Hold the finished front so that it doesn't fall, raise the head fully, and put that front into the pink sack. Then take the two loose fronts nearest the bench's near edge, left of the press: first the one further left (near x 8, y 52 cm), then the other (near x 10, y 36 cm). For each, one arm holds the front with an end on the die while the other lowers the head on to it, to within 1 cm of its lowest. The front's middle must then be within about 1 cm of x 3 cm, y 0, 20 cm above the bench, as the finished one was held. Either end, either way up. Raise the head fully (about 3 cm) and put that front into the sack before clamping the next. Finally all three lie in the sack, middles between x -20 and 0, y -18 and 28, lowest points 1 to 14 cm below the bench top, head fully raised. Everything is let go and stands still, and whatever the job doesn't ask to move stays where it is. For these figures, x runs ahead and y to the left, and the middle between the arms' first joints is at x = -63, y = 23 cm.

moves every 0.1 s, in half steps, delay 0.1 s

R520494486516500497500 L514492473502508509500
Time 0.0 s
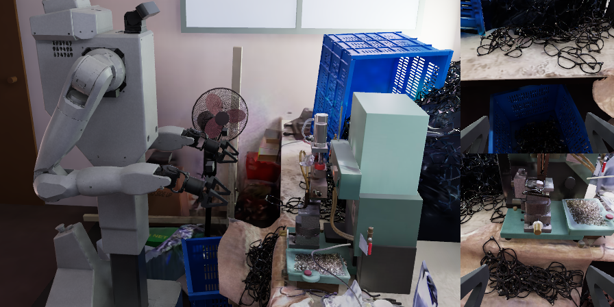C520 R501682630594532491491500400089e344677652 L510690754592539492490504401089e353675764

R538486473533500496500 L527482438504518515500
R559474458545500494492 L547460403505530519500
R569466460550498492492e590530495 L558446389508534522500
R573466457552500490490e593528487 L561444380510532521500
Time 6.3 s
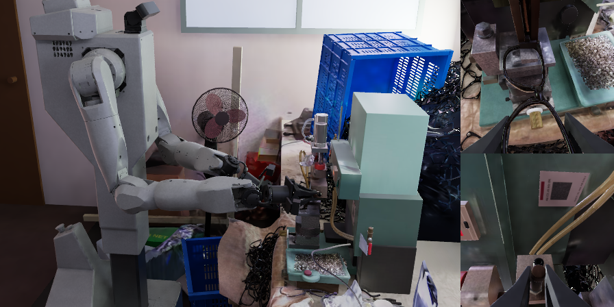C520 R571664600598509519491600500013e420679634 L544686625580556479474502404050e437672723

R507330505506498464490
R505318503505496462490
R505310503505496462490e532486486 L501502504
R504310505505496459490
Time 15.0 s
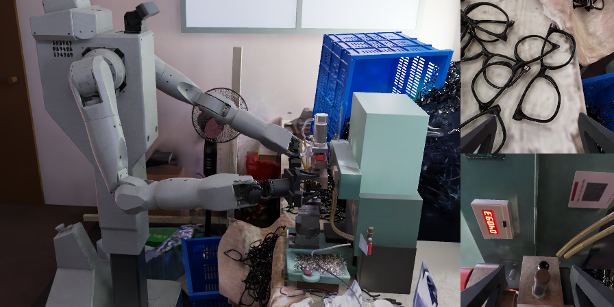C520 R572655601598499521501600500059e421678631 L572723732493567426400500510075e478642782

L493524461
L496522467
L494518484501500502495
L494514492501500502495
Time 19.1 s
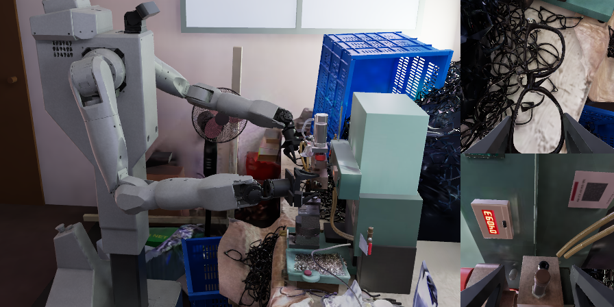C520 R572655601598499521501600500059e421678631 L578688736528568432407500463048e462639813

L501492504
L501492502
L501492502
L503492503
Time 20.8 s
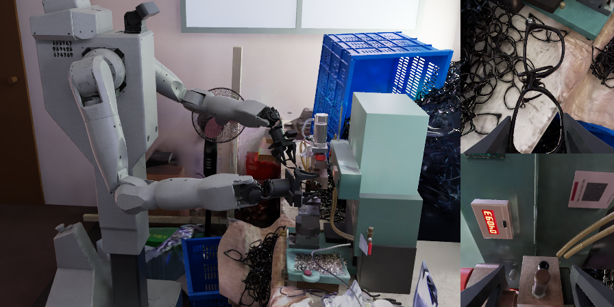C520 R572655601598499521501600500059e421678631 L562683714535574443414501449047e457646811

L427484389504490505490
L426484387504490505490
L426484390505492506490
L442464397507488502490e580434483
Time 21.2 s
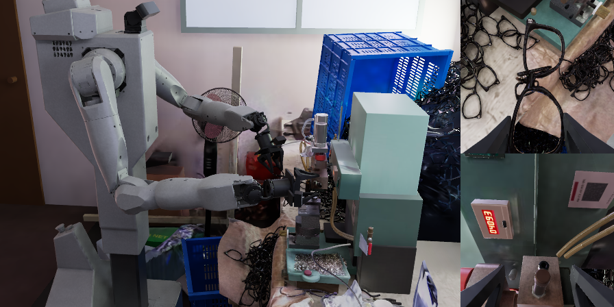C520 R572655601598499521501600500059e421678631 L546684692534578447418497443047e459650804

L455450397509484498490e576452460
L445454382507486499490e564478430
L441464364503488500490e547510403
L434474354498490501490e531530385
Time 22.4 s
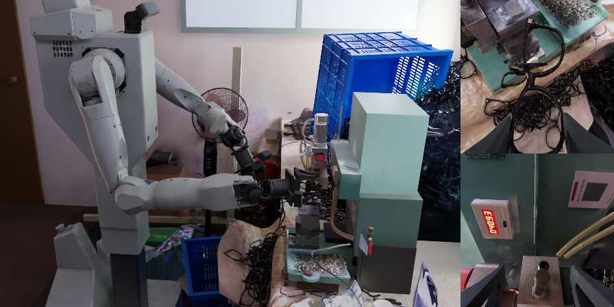C520 R572655601598499521501600500059e421678631 L532677640549578461438499421047e477649765

L518492487499494498490e518480487
L501498489e515484496
L499498496
L507490499
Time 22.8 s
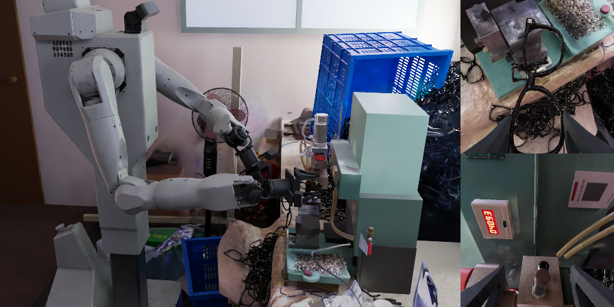C520 R572655601598499521501600500059e421678631 L535677638551577463442500419047e479646762

L506494498
L505496496
L503496497
hold
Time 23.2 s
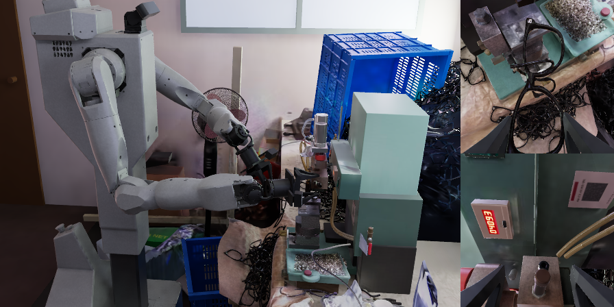C520 R572655601598499521501600500059e421678631 L536676638552577463442500418047e479646762

hold
hold
hold
hold
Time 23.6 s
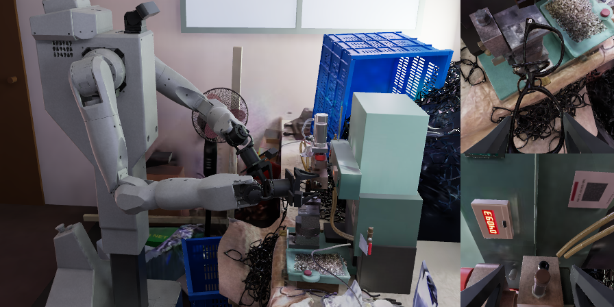C520 R572655601598499521501600500059e421678631 L536676638552577463442500418047e479646762

hold
hold
hold
hold
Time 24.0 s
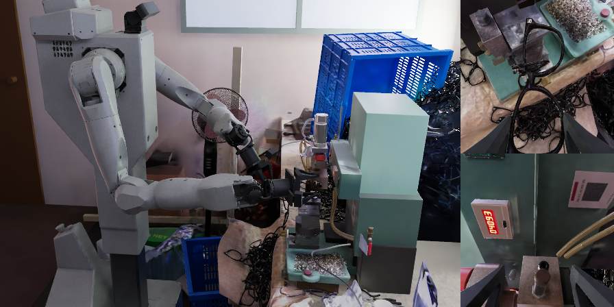C520 R572655601598499521501600500059e421678631 L536676638552577463442500418047e479646762

hold
hold
hold
hold
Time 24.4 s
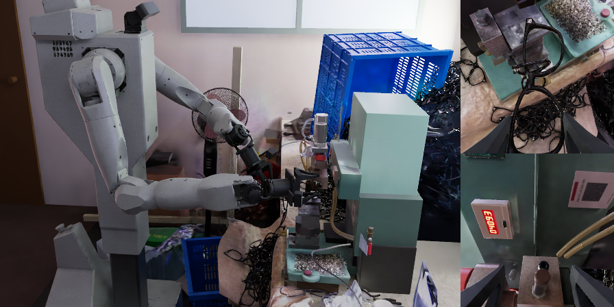C520 R572655601598499521501600500059e421678631 L536676638552577463442500418047e480646762

L511506491
L520514483
R500500500500500500492 L523516481
R500502500500502500492 L517516480e521472485
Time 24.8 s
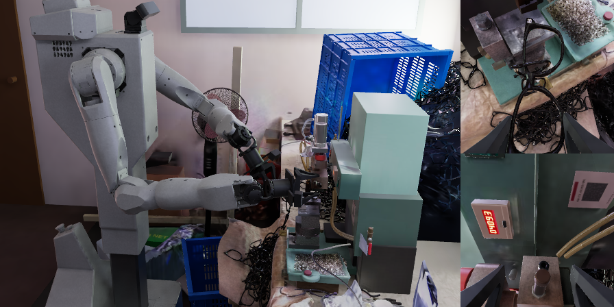C520 R572655601598499521501600500059e421678631 L539677637552577463443500418047e480645761

R500502500500502500487 L511518483e524470491
R501504502501500502492 L515510490
R501502502501500502487 L518504493
R500500500500500500491 L509514492
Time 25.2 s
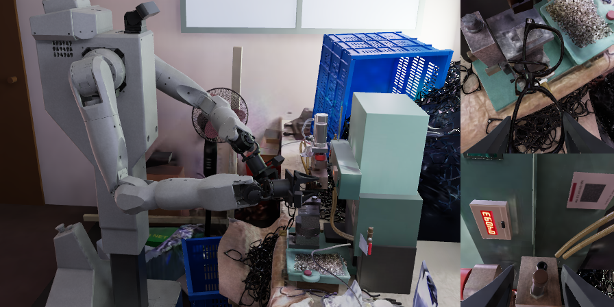C520 R572656600598499520501600500041e421678631 L542681634552577463442500418047e483641758

L502510493
L496506495e506492498
L495502497e506492500
hold
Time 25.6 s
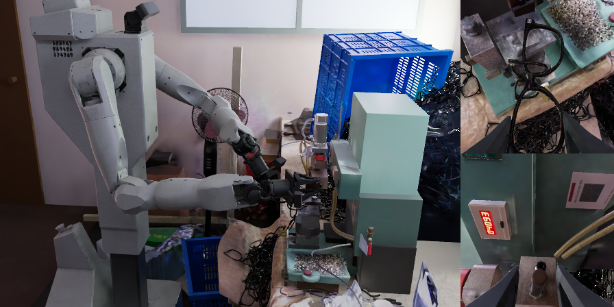C520 R572656600598500520500600500034e421678631 L543683634553576463442501418047e483641757

hold
hold
hold
R500514500501500502467
R500528500500500503467
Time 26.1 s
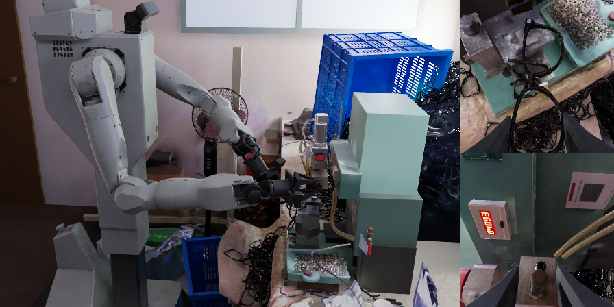C520 R572656600598500520500600500027e421678631 L543683633553577463442501418047e484640757

R500546500500500506481
R498566501498500510488
R498584501496500511488
R498598501498500513488
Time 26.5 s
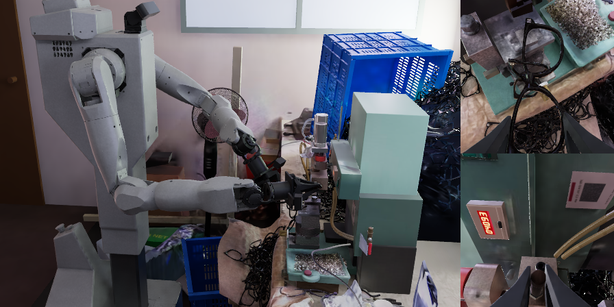C520 R572658600598496521504600501013e420678630 L543683633553577463442501418047e484640757

R498596501496502514490
R498586501496502514490
R497578500496502517490
R497576500495502519490
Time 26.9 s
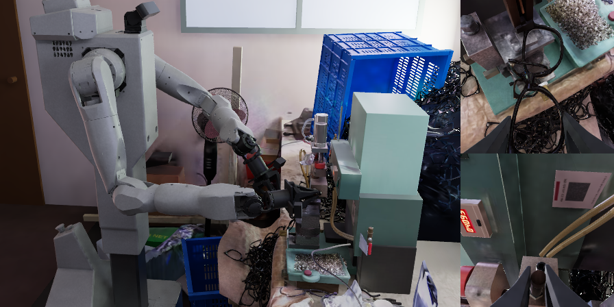C520 R572663600597493521507600502013e419678630 L543683633553577463442500418047e484640757

R497574500494502521490
R498574501494502521490
R498574501494502521490
R497574500494502521490
R497574500494502521490
R498574501494502521490
R498530501496502517490
R500488500498502513490
R500462500498502507490
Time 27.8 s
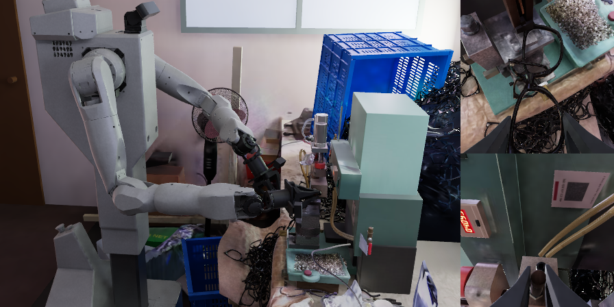C520 R572663600598495521505600501013e419678630 L543683633553577463442500418047e484640757

R500436503500500497490
R500424503501500492490
R498412501501498486490
R501396504503498479490
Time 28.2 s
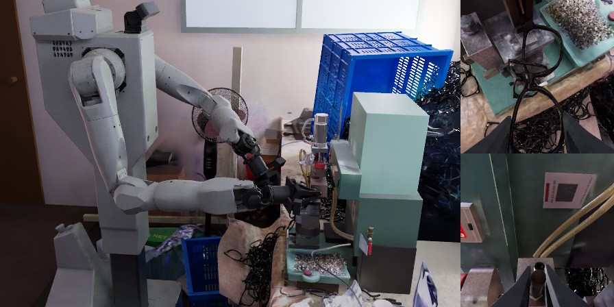C520 R572663600598506518494600500013e420678632 L543683633553577463442500418047e484640757

R501380504504496473490
R500366506504496471490
R500352503504496468490
R498338504504496465490
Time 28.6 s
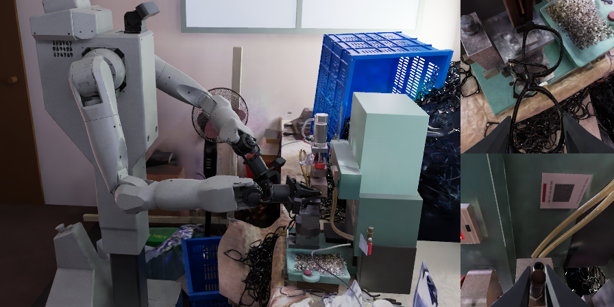C520 R572663600598509518491600500013e421678632 L543683633553577463442500418047e484640757

R498326504506494464490
R497322505506494464490
R497324505505496462490
R498330504505496462490
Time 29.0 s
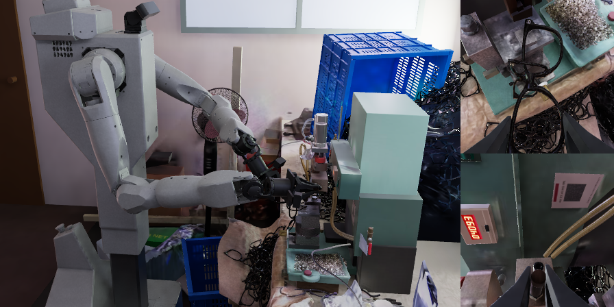C520 R572658600598510518490599500013e422678633 L543683633553577463442500418047e484640757

R498334504503496463490
R497340505505494462490
R497340505505494462490
R497340505505494459490
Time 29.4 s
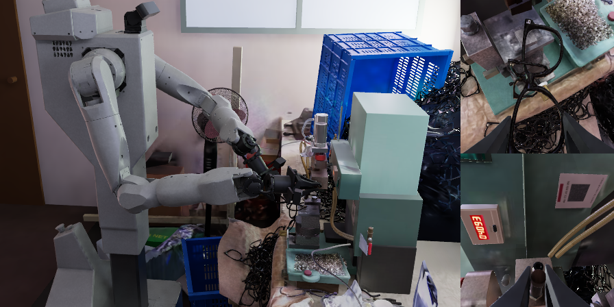C520 R572656600598512518488599500013e423678633 L543683633553577463442500418047e484640757

R498340504505496459490
R498340504505496459490
R498340504505496459490
R497340505505494459490
R497340505505494459490
R498374504505496462523 L483496511497500497490
R501406504503496466523 L468492524496500493490
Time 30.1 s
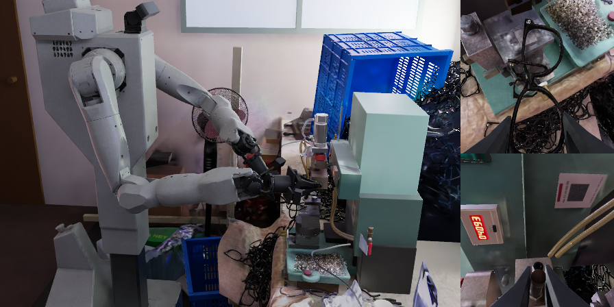C520 R572656600598512518488599500015e423678633 L543682633553576463442500418047e484641758

R500438506503494469536 L456492537495500491490
R498484504500496482518 L451502547494500492490
R500512500499498493516 L441518560495500494490
R500540500500500503509 L436526573
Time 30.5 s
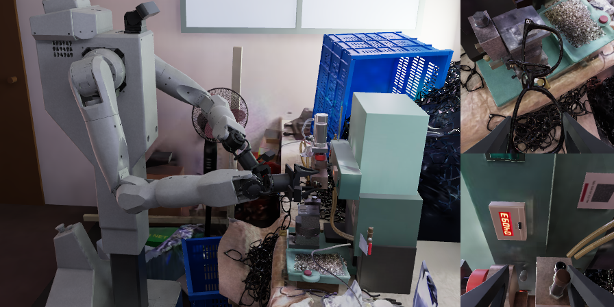C520 R572651600598499520501600501053e422678632 L535679639558571459442500419047e481643768

R499538498498500504505 L433534582499498498490
R499526498 L435536584e443536585
R499510498 L433538585500496500490e436538583
R497506497 L427542585
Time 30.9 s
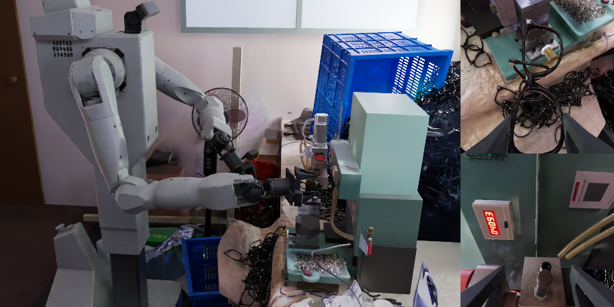C520 R572655601598499520501600501059e421678631 L522683654560569459443501418047e473647783

R499502498 L426538583500498500490
L432534584
R499504498 L436532585500498497490e423520583
R499504498 L436532585499496498490e414520581
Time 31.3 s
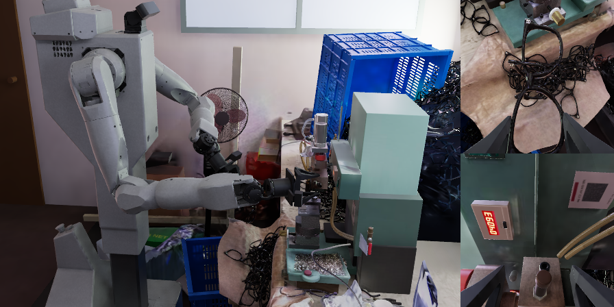C520 R572655601598499520501600500059e421678631 L509690669561568459443501418047e462651799

R499504498 L426544583e410518579
L422552579500498503490
L450552555
L469552534500496500490
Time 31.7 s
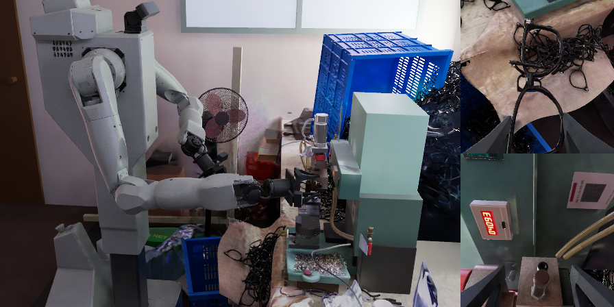C520 R572655601598499520501600500059e421678631 L498696682562567460445501416047e449653811

L492544509500492500490e451534494
L499546493500492500490e451548476
L496544467500492503490e459556451
L489538447501494507490
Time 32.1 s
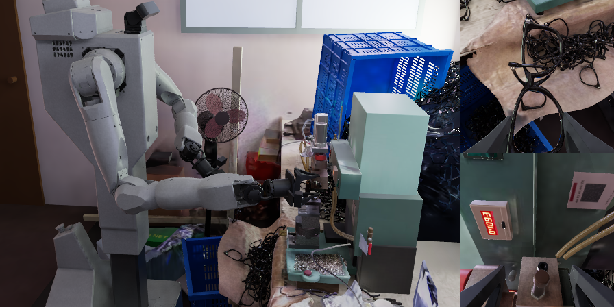C520 R572655600598499520501600500059e421678631 L497704685566565463449502414047e441658811

L503524435500490506490
L520516434498488501490e473558415
L524522435498486501490e453566407
L508542435500486503490
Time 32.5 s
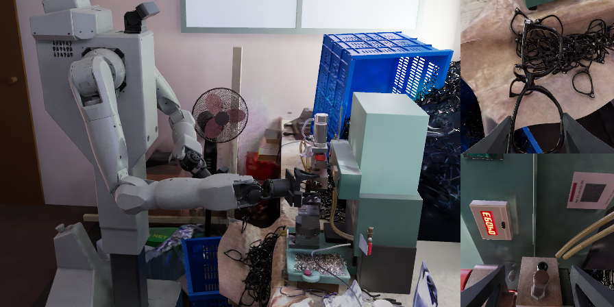C520 R572655600598499520501600500059e421678631 L501708675568566468456502410047e437667797

L489562434501488507490
L498558439500486506490e428554396
L509552448498484504490e433544402
L500558450500486506490
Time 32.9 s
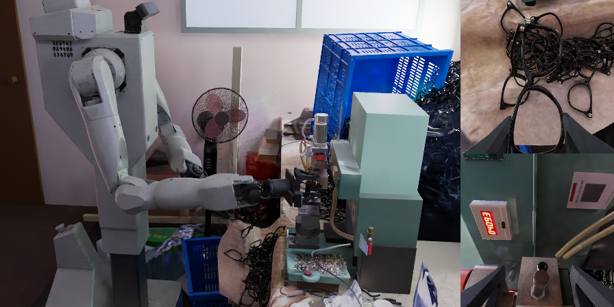C520 R572655600598499520501600500059e421678631 L504717665570567476466502406047e426678779

L494560455500490506490
L502556465500490503490e449520428
L505550478500492500490e439520434
L490556482498494504490
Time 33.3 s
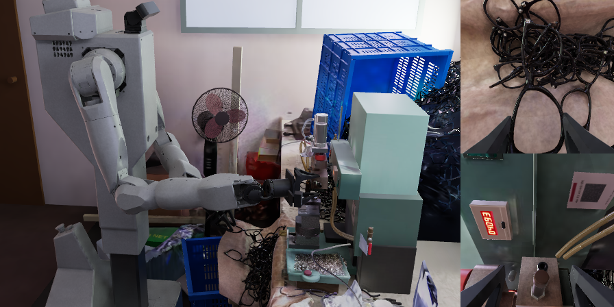C520 R572655600598499520501600500059e421678631 L507727658572567482474502404047e420682766

L475556477498498507490
L493544488e460508458
L502532493e454508458
L496526493
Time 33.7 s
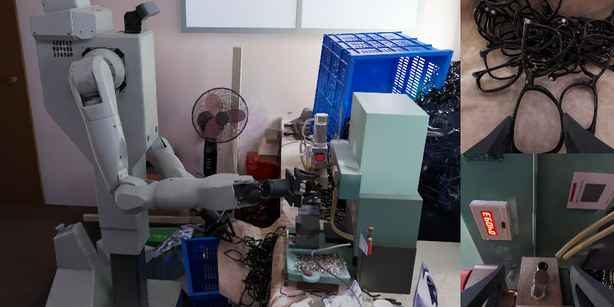C520 R572655600598499520501600500059e421678631 L505737656570569482475501403047e413684758

L480522486
L489510493e485502489
Le488502492
hold
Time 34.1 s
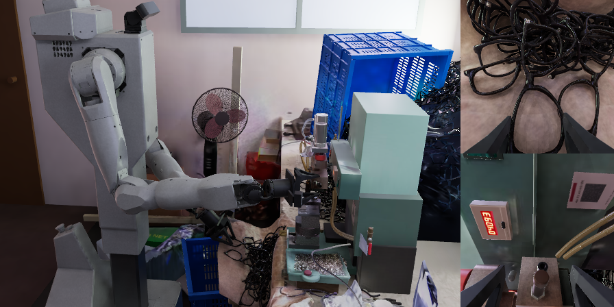C520 R572655600598499520501600500059e421678631 L505739655570569483476500403047e409685755

L496502498
L496502498
hold
hold
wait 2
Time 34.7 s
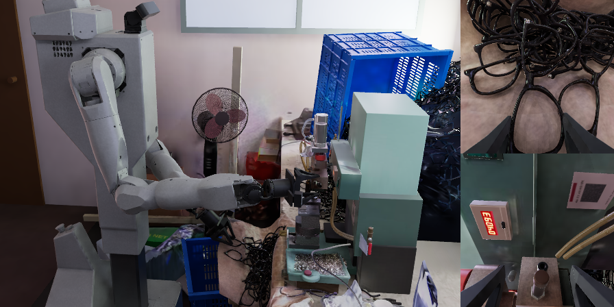C520 R572655600598499520501600500059e421678631 L505740655570569483476500403047e408685754

hold
L499500498500500500514
L499500498500500500514
L500500500500498500512
hold
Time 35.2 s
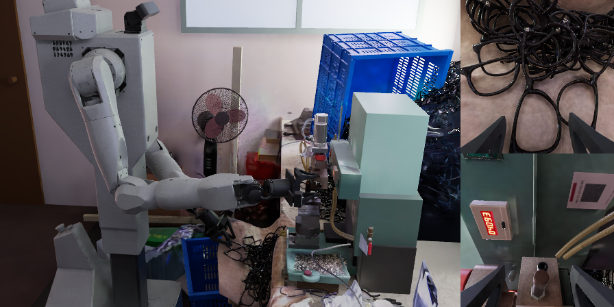C520 R572655600598499520501600500059e421678631 L505739655570569483476500403058e408685754

hold
hold
hold
L501498502502500499509
L501496502502500499509
